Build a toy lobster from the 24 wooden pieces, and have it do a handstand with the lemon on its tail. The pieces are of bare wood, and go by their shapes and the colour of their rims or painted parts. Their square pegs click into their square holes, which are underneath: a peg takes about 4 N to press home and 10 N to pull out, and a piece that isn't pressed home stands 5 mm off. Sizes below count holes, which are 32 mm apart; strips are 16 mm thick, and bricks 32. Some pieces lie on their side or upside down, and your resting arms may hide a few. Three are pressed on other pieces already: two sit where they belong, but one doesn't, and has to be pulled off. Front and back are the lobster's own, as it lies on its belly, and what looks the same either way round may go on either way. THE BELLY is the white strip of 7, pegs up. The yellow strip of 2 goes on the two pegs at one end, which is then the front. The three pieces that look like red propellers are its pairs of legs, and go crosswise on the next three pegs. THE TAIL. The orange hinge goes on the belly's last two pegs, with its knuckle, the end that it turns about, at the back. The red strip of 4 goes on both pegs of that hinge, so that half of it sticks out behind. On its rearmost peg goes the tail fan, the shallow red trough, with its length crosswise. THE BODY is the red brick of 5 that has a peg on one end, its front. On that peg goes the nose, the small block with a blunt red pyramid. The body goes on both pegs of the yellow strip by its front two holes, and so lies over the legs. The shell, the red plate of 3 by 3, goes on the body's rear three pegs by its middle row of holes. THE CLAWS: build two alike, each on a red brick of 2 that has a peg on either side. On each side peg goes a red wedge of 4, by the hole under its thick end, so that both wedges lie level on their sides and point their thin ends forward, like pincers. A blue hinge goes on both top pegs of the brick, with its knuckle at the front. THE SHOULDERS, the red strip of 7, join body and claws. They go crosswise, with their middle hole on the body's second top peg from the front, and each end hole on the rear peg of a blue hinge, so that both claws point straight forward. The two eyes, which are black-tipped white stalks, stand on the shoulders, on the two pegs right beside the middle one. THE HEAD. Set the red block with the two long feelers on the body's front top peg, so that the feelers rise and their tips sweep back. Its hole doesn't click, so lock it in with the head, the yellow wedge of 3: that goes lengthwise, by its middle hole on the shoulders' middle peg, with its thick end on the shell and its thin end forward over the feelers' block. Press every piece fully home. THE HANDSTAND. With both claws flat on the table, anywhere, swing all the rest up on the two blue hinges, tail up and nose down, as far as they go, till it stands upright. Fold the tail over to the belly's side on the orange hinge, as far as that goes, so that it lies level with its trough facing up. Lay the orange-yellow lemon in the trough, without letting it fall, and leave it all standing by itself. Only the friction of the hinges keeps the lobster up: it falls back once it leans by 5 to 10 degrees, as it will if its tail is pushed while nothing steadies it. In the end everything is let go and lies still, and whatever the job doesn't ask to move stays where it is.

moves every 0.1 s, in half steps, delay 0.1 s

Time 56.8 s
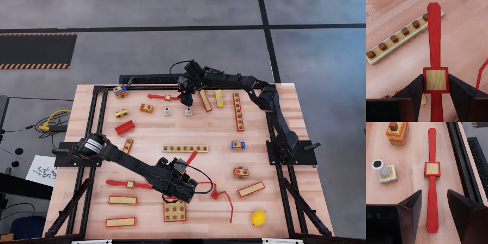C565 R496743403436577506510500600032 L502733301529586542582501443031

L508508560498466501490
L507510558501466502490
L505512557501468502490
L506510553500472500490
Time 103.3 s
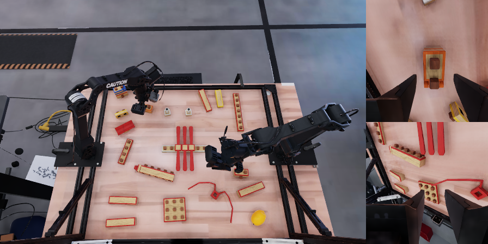C565 R529716300438577483579561488025 L454745386500600500477500403049

L501526502502502499500
L502524501
L502524499
L500516500
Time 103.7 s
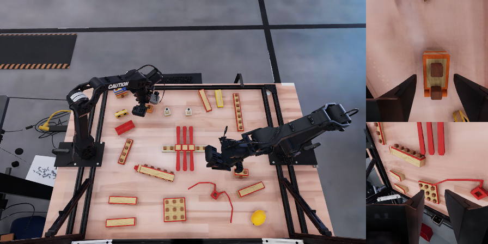C565 R529716300438577483579561488025 L454750386500600501476501403049

L500514500
L500512500
L500512500
L500512500
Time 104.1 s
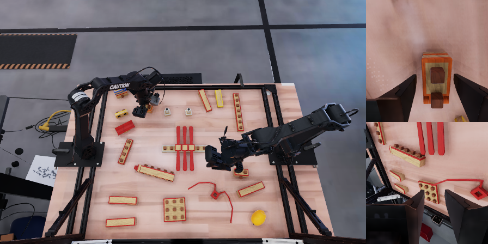C565 R529716300438577483579561488025 L454753386500600501476501403049

L500510500
L500510500
L500510500
L500508500
